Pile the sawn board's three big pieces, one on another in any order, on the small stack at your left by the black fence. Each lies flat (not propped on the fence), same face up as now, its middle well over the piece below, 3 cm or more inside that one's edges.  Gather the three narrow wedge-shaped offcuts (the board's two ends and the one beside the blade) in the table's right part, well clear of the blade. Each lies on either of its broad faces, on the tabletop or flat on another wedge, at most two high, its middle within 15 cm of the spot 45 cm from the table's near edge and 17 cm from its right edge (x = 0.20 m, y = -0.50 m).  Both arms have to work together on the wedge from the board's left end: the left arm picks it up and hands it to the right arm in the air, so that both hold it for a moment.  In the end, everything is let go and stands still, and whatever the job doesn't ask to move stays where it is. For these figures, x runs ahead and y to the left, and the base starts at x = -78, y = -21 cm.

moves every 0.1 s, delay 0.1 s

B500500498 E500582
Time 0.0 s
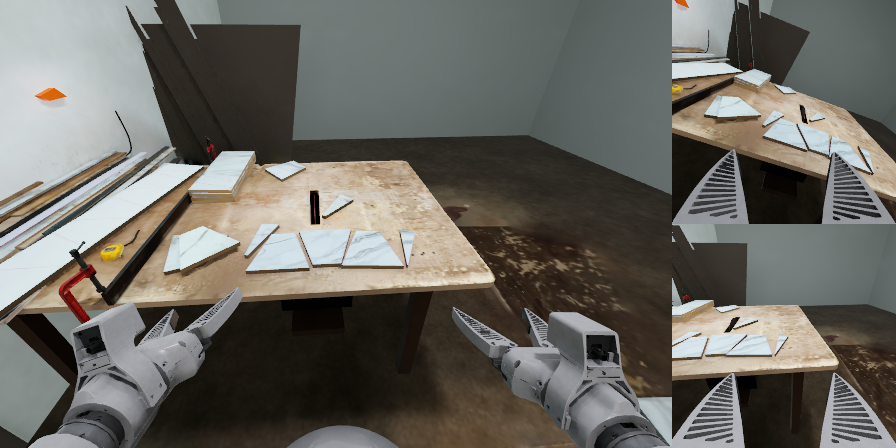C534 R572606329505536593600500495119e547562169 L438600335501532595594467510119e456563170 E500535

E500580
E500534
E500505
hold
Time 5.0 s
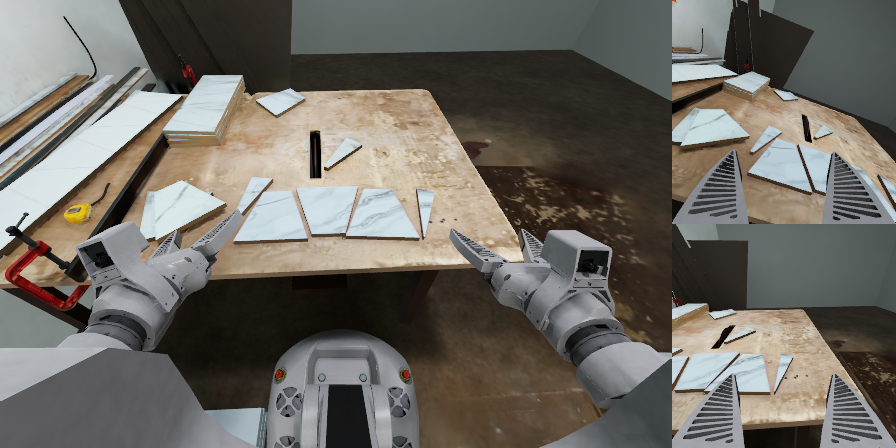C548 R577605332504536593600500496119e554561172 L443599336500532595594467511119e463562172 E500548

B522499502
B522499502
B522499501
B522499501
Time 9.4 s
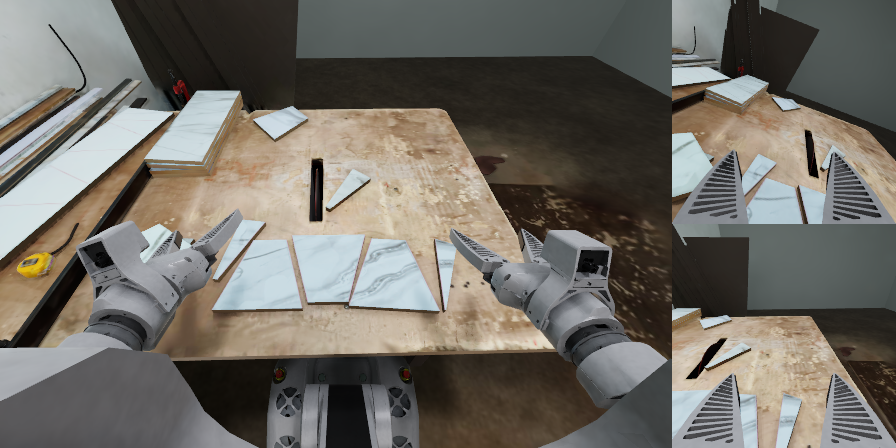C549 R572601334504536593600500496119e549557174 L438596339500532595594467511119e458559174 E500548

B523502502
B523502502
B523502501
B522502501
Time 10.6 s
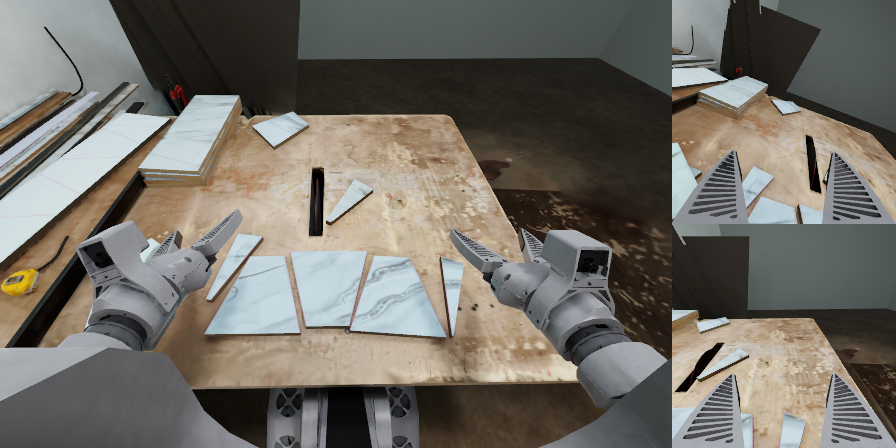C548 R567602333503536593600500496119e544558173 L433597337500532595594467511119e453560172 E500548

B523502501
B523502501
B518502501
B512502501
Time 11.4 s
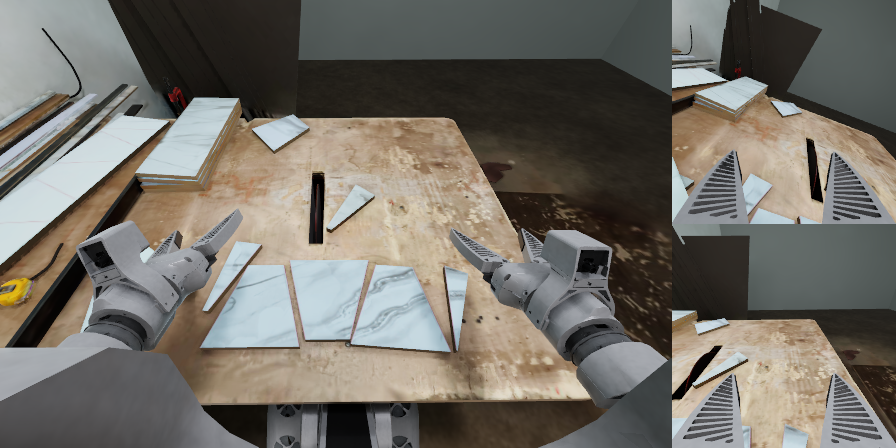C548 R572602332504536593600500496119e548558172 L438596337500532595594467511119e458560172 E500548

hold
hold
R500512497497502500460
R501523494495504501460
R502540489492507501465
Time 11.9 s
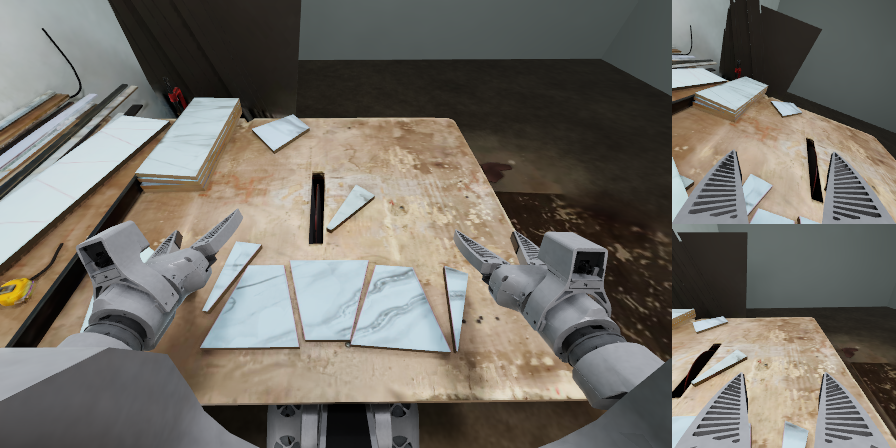C548 R572606331506539592600500494075e547558172 L438596337500532595594467511119e458560172 E500548

R502551486489509501488
R502557485487510502495e495510507
R503559485487510502500e494515510
R500551487489508502500
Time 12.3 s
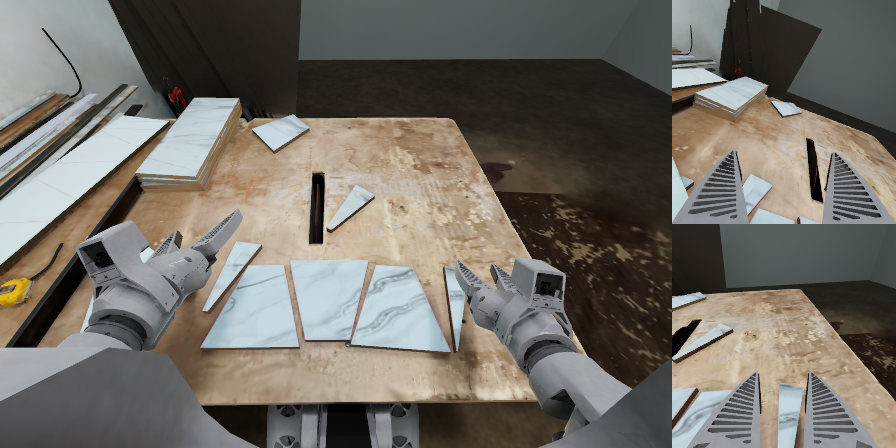C548 R573625325516553584598500481062e545559174 L438596337500532595594467511119e458560172 E500548

R501543490491508501500
R502531493493506500500
R501523495495504501500e502511507
R500512498498502501500e506507502
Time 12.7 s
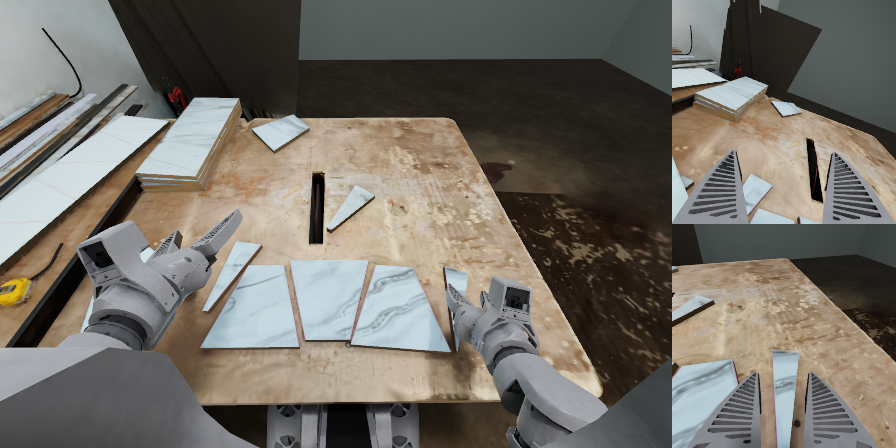C548 R573642320523563574596499471062e541564178 L438596337500532595594467511119e458560172 E500548

R499504501
hold
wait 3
R502514501
R502527501
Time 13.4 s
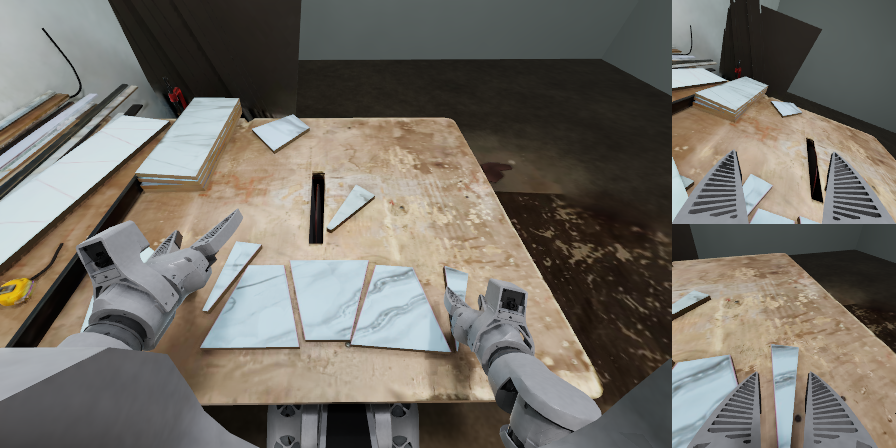C549 R572642321523564573596499471062e541564179 L437595337500532595594467511119e456558172 E500548

R500526501
R499519502
R498512502e510506501
R498509501e511505500
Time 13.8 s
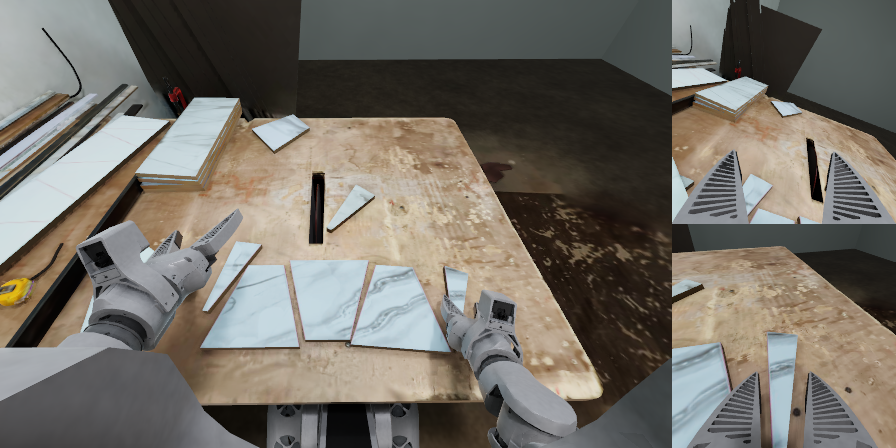C549 R573652321523564573596499470062e542567181 L437595337500532595594467511119e456558172 E500548

R500505501
R500503501
hold
hold
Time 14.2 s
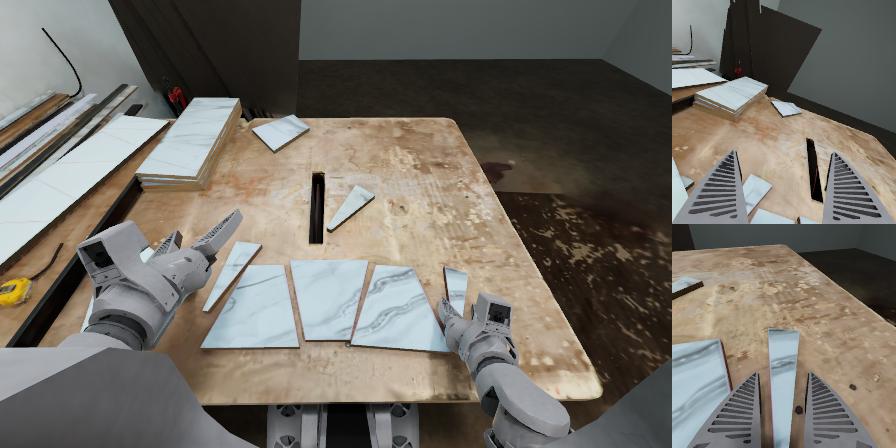C549 R572654321523564573596499471062e544568181 L437595337500532595594467511119e456558172 E500548

R500500500500501500460
R500500500500501500460
R498500501500500500460e504501500
R499500501500500500469e504501499
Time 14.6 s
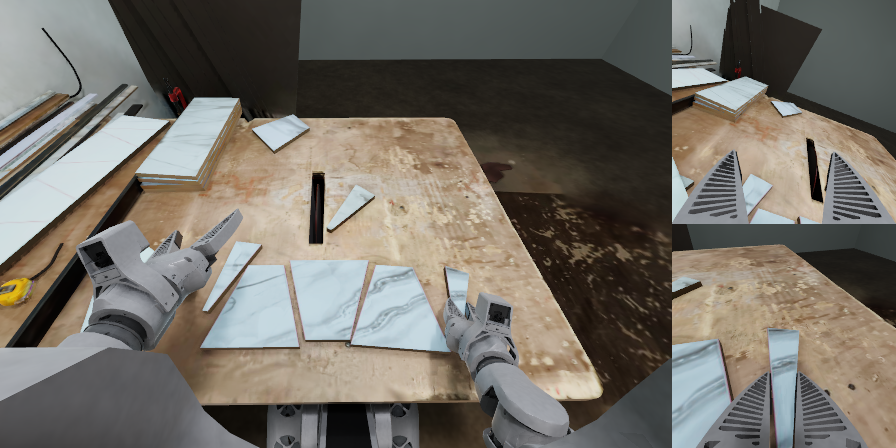C549 R573654321524564573595499470032e544568181 L437595337500532595594467511119e456558172 E500548

R499500500500500500469
R499500500500500500469
R499495500
R500490500
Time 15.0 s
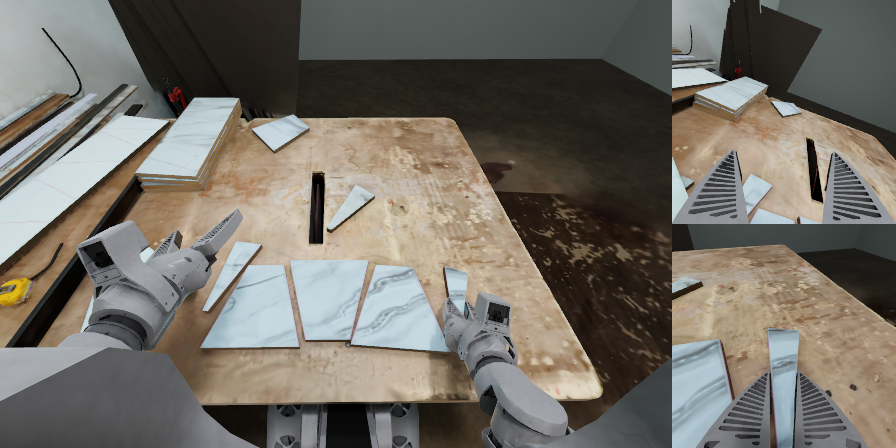C549 R572653321523564573596499470032e545568180 L437595337500532595594467511119e456558172 E500548

R501479499
R501471498
R500467498
R500468497
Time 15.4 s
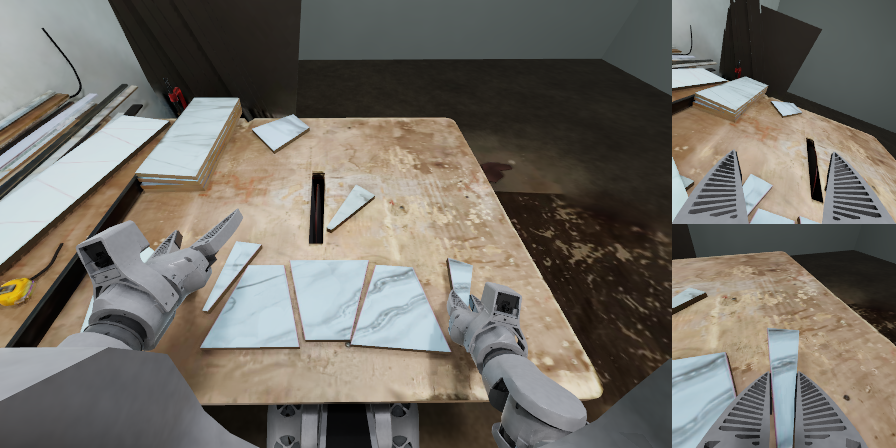C549 R572642322523563574595499470032e545566179 L437595337500532595594467511119e456558172 E500548

R501481497
R501495498
R501500498
hold
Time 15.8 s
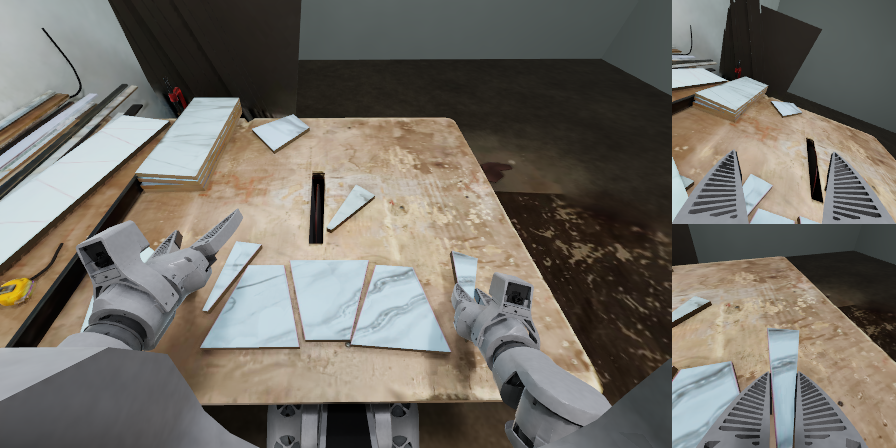C549 R572637321523564574595499470032e545565178 L437595337500532595594467511119e456558172 E500548

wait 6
R505502509500497500490
R509503519500494500490
R514503536501489501490
R518504546501486501490
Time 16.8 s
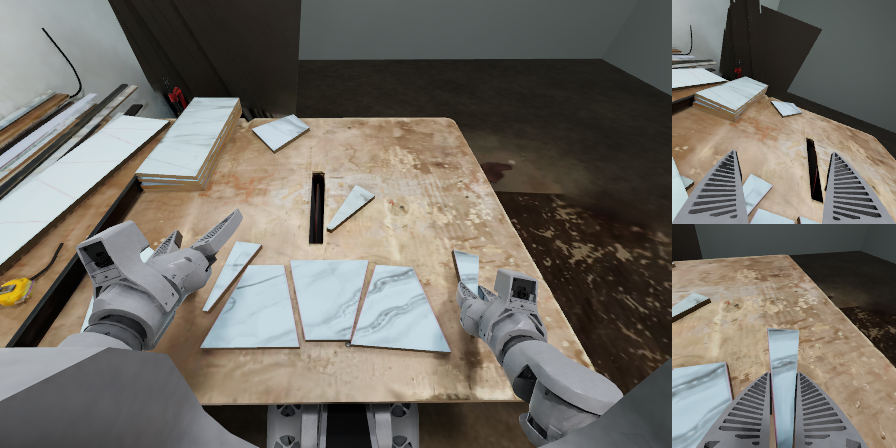C549 R577640327517565574598498478032e551573185 L437595337500532595594467511119e456558172 E500548

R521503554501484500490
R522503559502483500490
R524503561502482500490
R526503560501482500490
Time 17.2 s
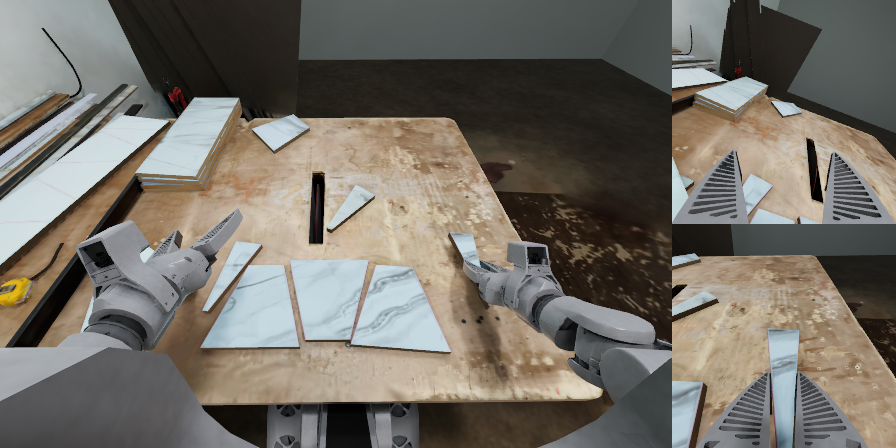C549 R586643344502564576600499499032e567588201 L437595337500532595594467511119e456558172 E500548

R525502554501484500490
R524500550502486500490
R516505534502491500490
R510510521502496500490
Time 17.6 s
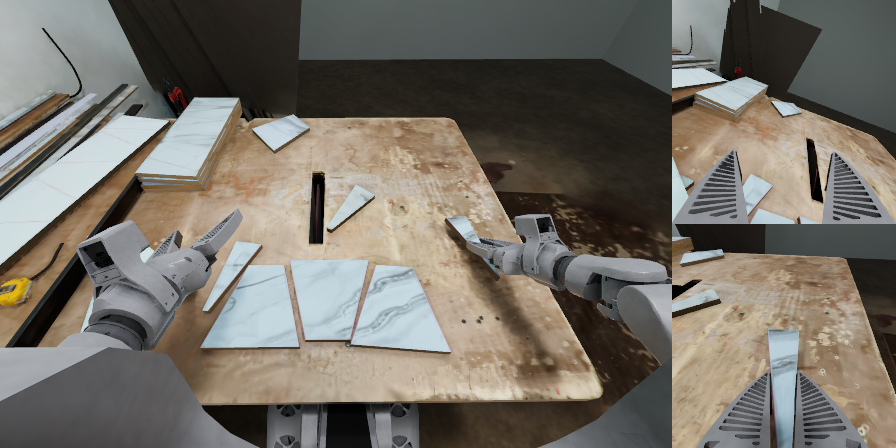C549 R597646365485564575598499521032e588592221 L437595337500532595594467511119e456558172 E500548

R501514509
R500512505
R499508503
R499506503
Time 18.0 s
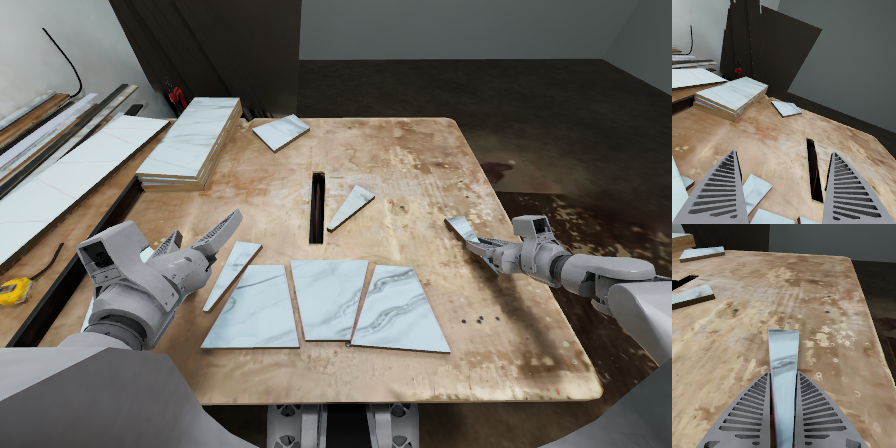C549 R597652366484564575598499522032e590592224 L437595337500532595594467511119e456558172 E500548

R498504503
R498502502
R499499503
R499499502
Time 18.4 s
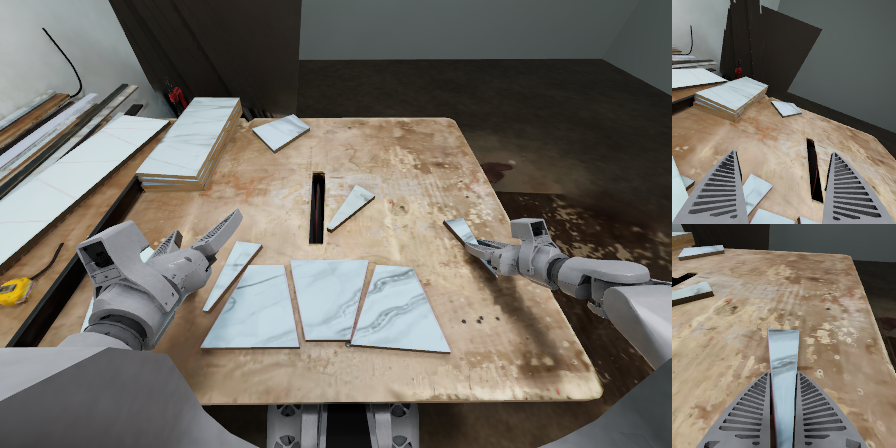C549 R597654366484564575598499522032e590592224 L437595337500532595594467511119e456558172 E500548

R498499502
R498499502
R498499502
R499499502
R499499501
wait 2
R500499501500500500522 L508505508500502501465
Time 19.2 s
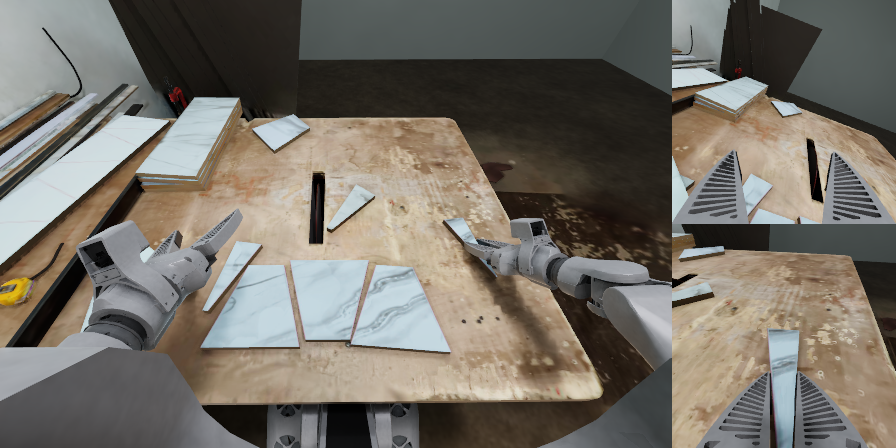C549 R597653367483563576598499522032e589593224 L437595337500532595594467511119e456559173 E500548

R500499501500500500522 L516510516499505502465
R500489500500500500521 L527518526498508504483e460538524
R500478499499500500505 L535521535498511505500e453547535
R497470495501501500539 L544523541498514506500
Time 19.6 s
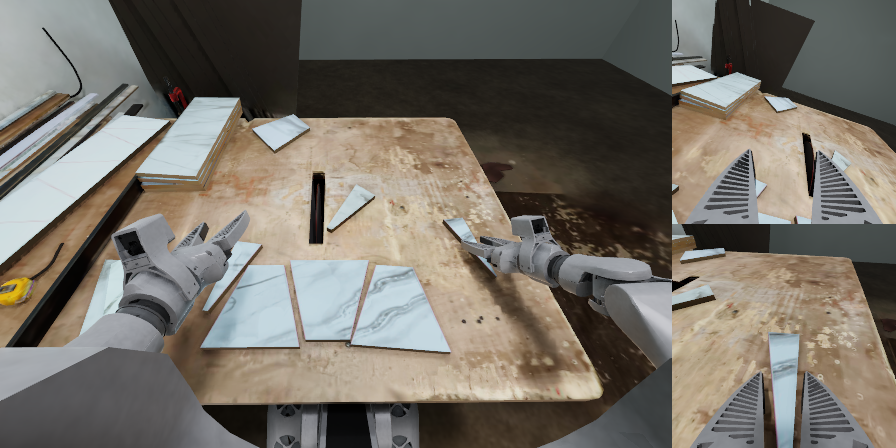C549 R597649367484563576598499522052e589592223 L447602346508535594596472502082e446571182 E500548

R494467491502502500539 L545524545498513506500
R488470480504504501521 L542524546498513507500
R482471472506506501500 L541524546499513507500
R478474466506507501500 L541524546499513507500
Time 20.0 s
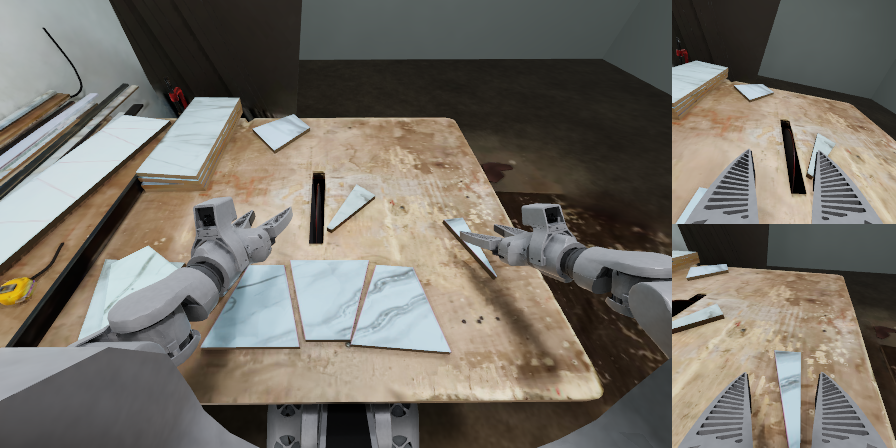C549 R592634362487558581598498517090e584591215 L466613364522539589597480485082e435588205 E500548

R478473465507507501500 L541525546498513507500
R480473464507507501500 L540523546498513507500
R479474464507507502500 L540523546499513507500
R480474464507507501500 L539524547499513507500
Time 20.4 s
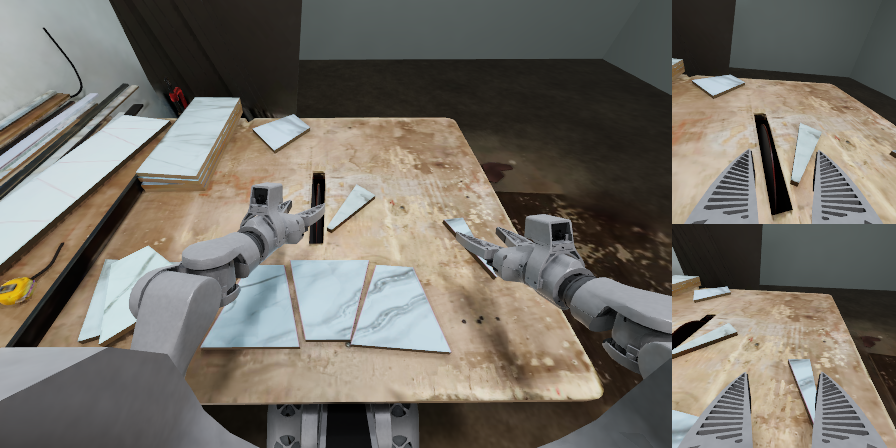C549 R582622349494548588600498508090e570583195 L485624380536544582593487467082e429596232 E500548

R481474464507507501500 L538524547498513507500
R483476466506507501500 L537521547498512507500
R486478469505507501500 L536521546499511507500
R490484475503505501500 L530517541500510506500
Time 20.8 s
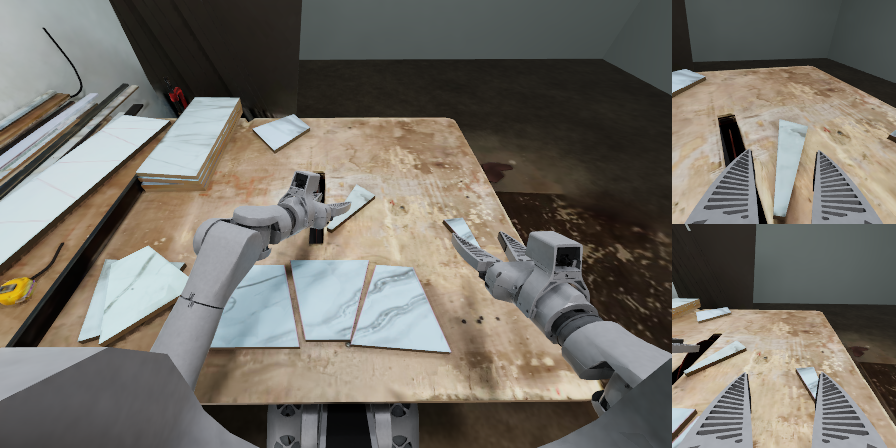C549 R574611339500539592600499500090e558569179 L501634395545550574587492452082e428596255 E500548

R494489481502504500500 L525512537500509505500
R498495489 L518508528500506504500
R501500495 L513504522500504503500
R502502498 L507501512
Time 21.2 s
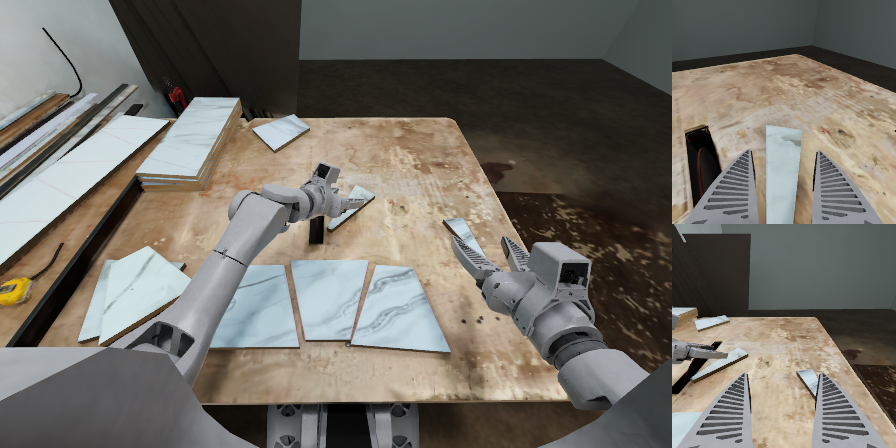C549 R571607333504536593600499496090e553558172 L511641406549555568582497443082e429592273 E500548

R502501499 L502498506
R502501499 L500498502
R502502499
R501502499
hold
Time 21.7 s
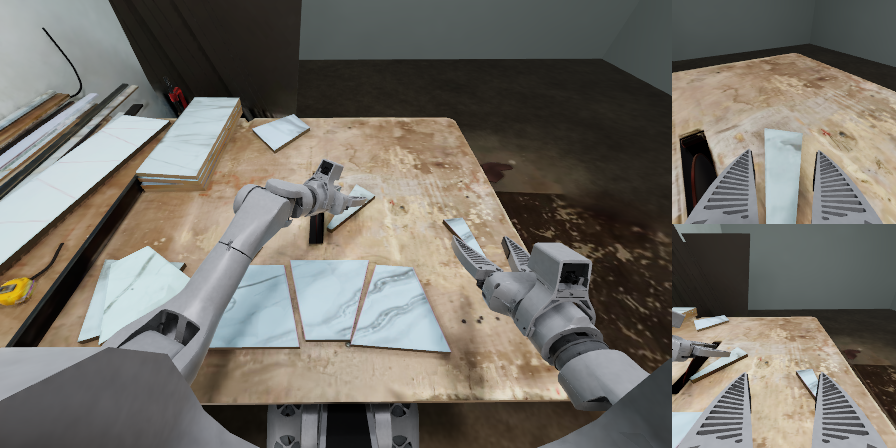C549 R571607333504536593600499496090e553558172 L512641408550555567581498442082e430591276 E500548

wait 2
L500513501
L500526502
L500527500
L500522498
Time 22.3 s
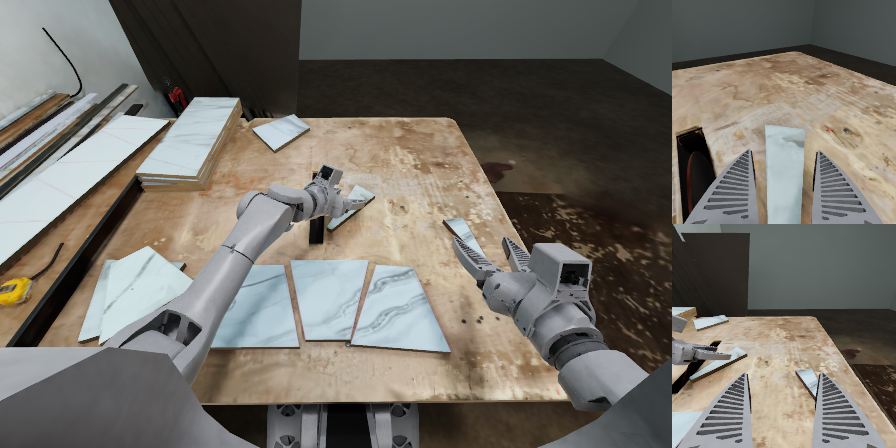C549 R571607333504536593600499496090e553558172 L512647409550555567581498442082e431591277 E500548

L500516498
L500513498
L500509498
L500506498
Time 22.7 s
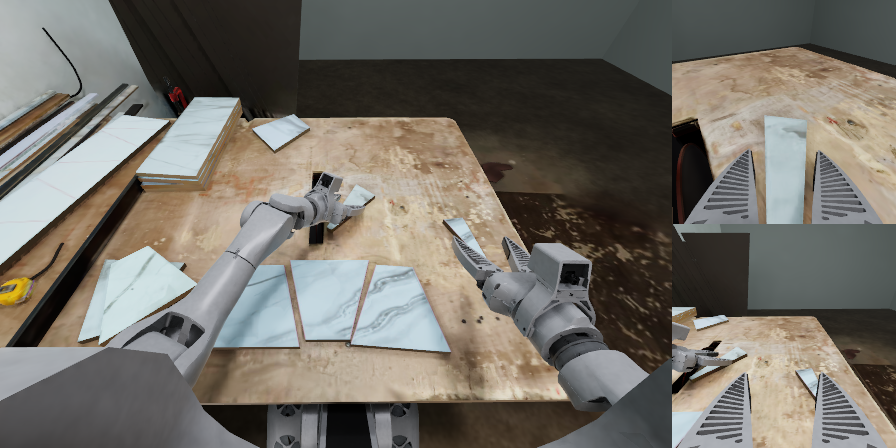C549 R571607333504536593600499496090e553558172 L512651409550555567581498442082e431591276 E500548

L500504499
L501503499
L501502499500500500460
L500501499500500500460
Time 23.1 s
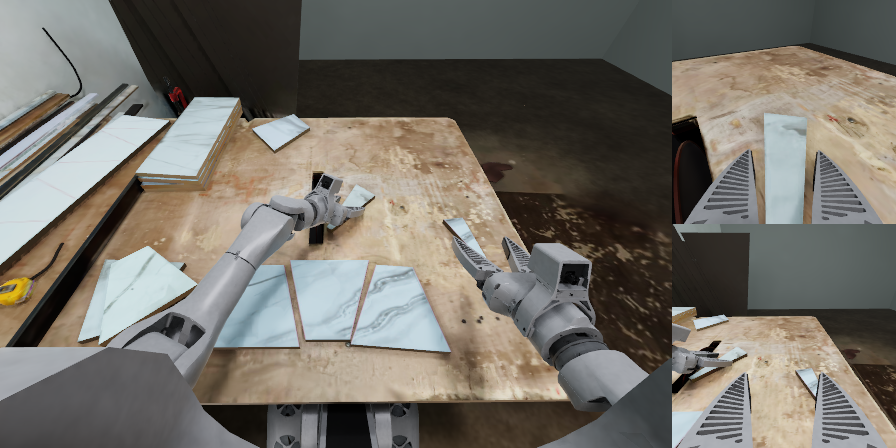C549 R571607333504536593600499496090e553558172 L512652409550555567581498442064e431591276 E500548

L500502499500500500460
L500502499500500500460
L500502499500500500460
L499502499500500500460
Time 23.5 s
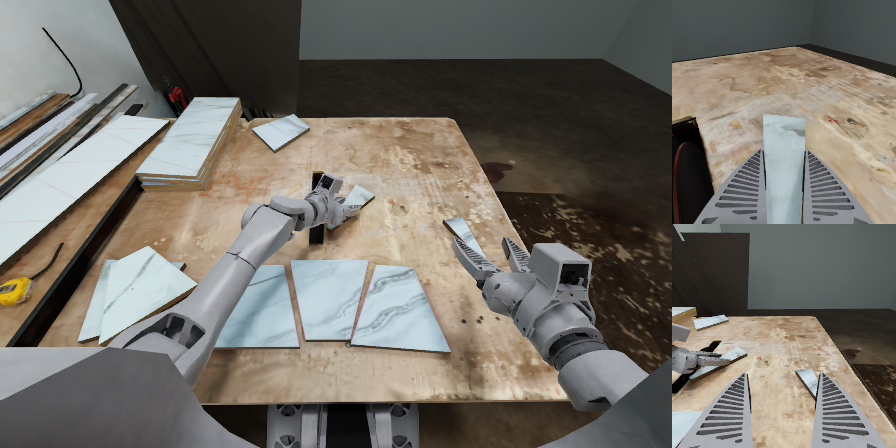C549 R571607333504536593600499496090e553558172 L512652409550554568581498441052e431591276 E500548

L499497499
L499492499
L499478500
L499467501
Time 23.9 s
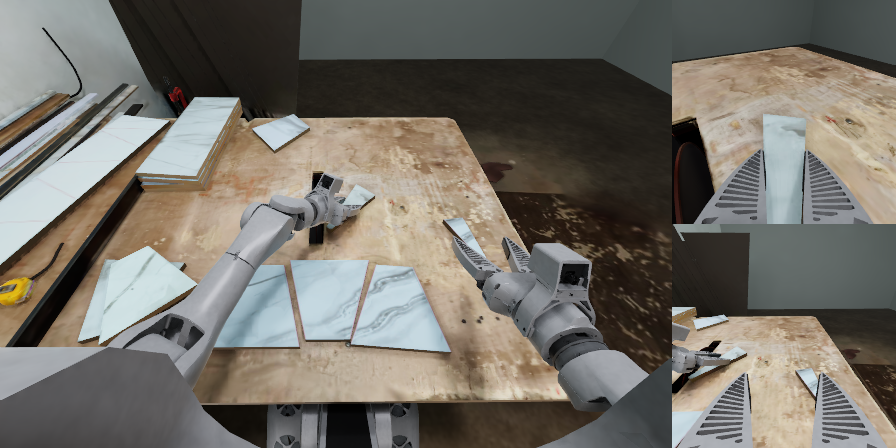C549 R571607333504536593600499496090e553558172 L512650408550555567581498441052e431591276 E500548

L501463501
L502462502
L502476502
L502489501
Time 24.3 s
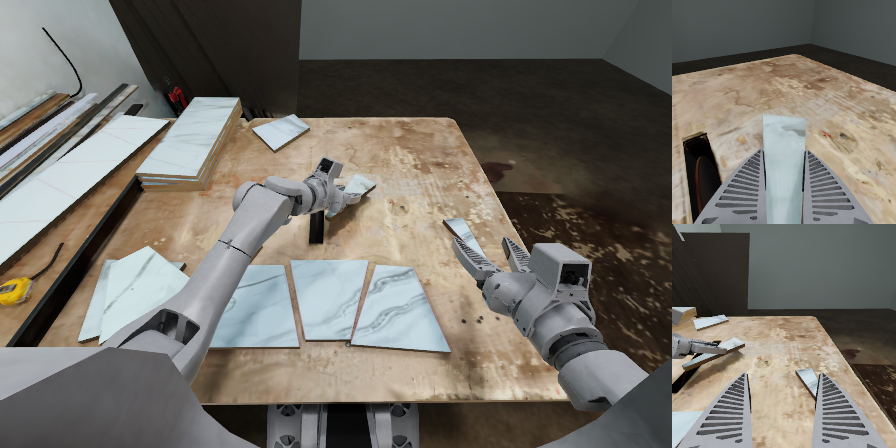C549 R571607333504536593600499496090e553558172 L512638409549555568581499442052e430591277 E500548

L501496500
L501496500
L501497500
L502497500
L501498500
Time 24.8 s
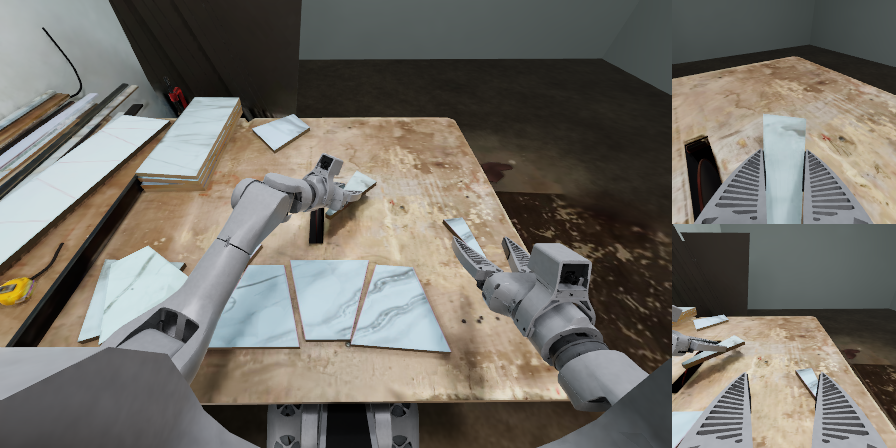C549 R571607333504536593600499496090e553558172 L512637409550555568581498442052e430591277 E500548

L501498501
hold
hold
hold
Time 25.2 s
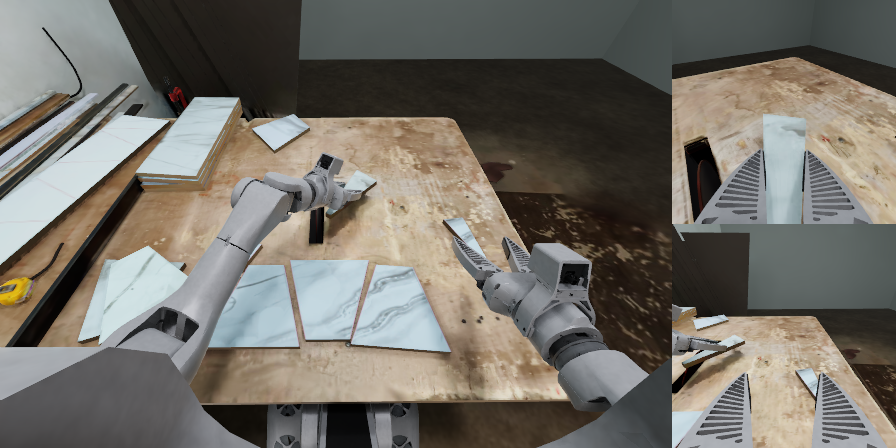C549 R571607333504536593600499496090e553558172 L512636409550554568581498442052e430591277 E500548

hold
L510502499
L521503499500502500490
L536505499500503500490
L544503501501504501490
L554502501501504500490
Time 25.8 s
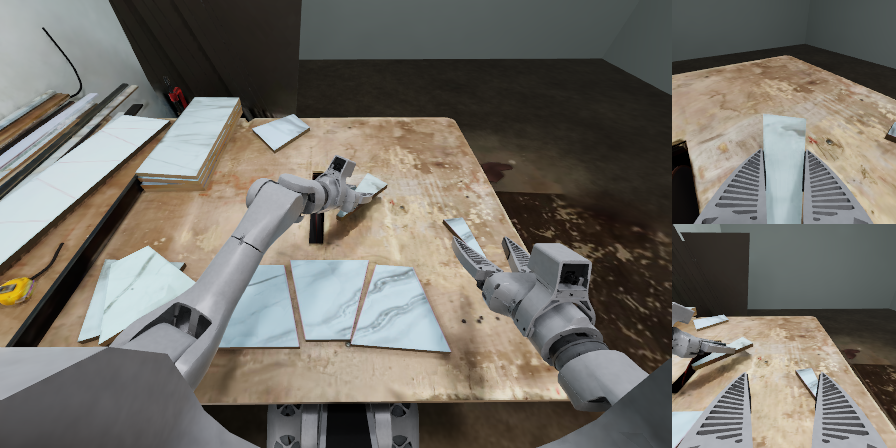C549 R571607333504536593600499496090e553558172 L526639407553555564578497438052e437590281 E500548

L557502502501504500490
L560502501501505500490
L560502502502505500490
L560502502502505500490
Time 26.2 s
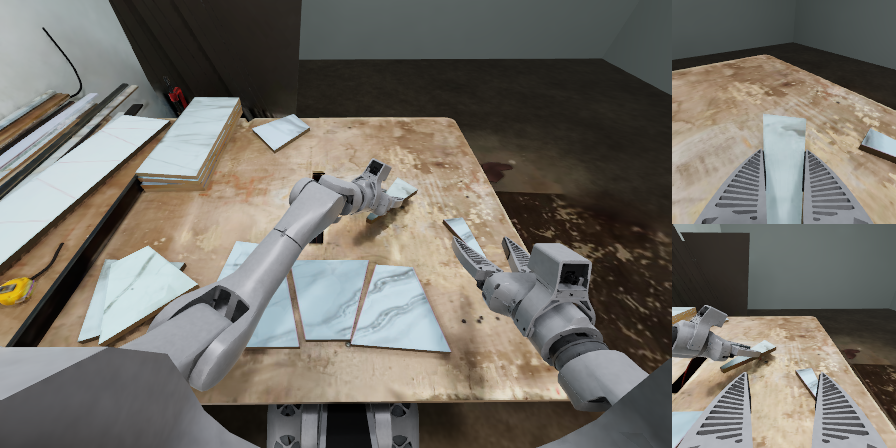C549 R571607333504536593600499496090e553558172 L550642406557555561574497433052e449587288 E500548

L560502501501505500490
L553500502502504500490
L548500502502503501490
L531507502
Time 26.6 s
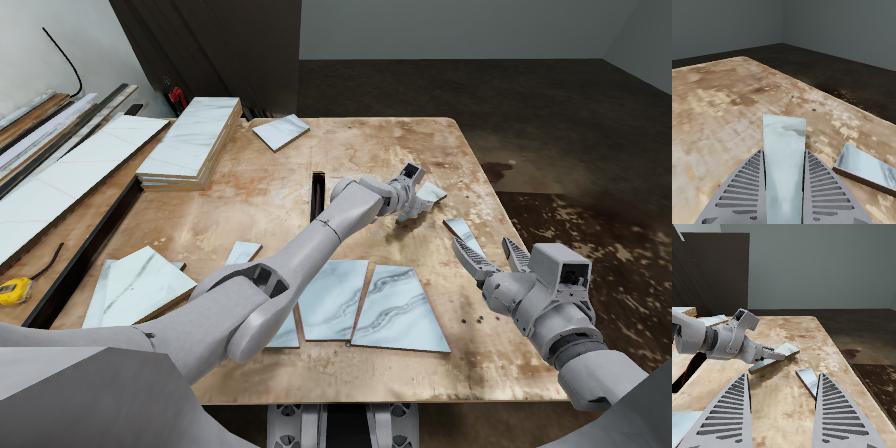C549 R571607333504536593600499496090e553558172 L572645405561555557570497428052e461581294 E500548

L517511503502502500490
L506514503e503489511
L502513502e501491510
L496509506
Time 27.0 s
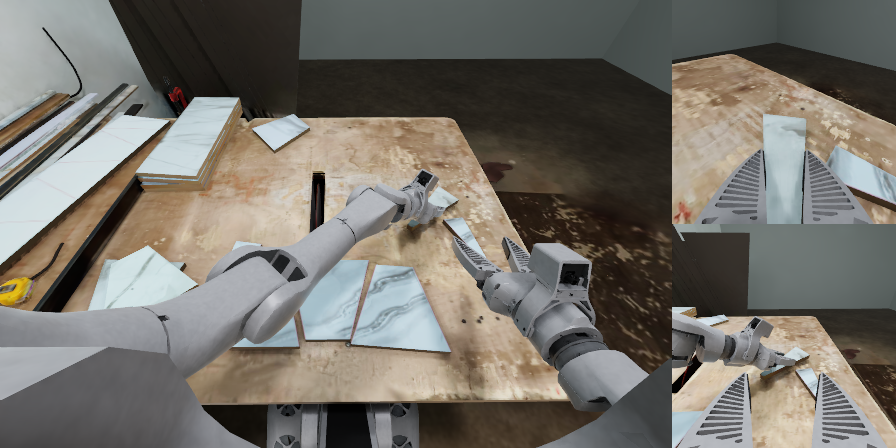C549 R571607333504536593600499496090e553558172 L576650404562555556568498427052e466576298 E500548

L498507503
L501504502
L501502501
hold
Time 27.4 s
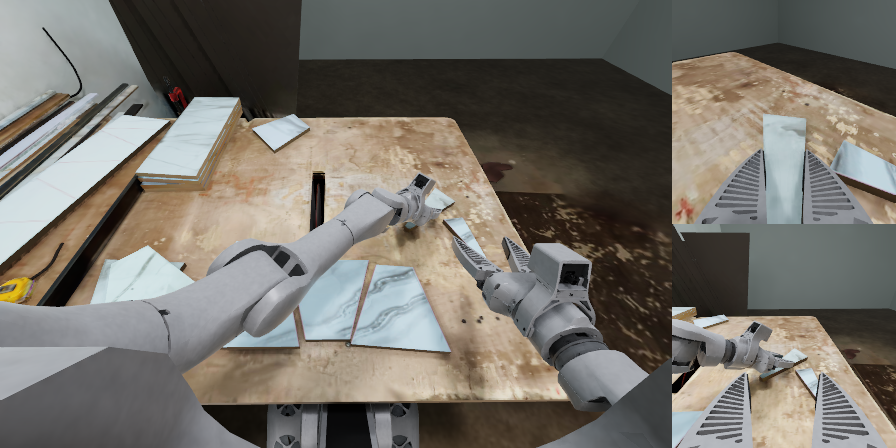C549 R571607333504536593600499496090e553558172 L576652405562555557569498427052e466575299 E500548

Le499497504
Le499497504
L497501504
hold
